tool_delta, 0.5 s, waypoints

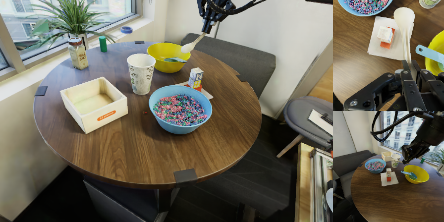R 149 195 620, -20 92 -35, -73 9 68, 9. Camera 392, 6 67 74, 100 -10 0

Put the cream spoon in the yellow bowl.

R424624489472489552491
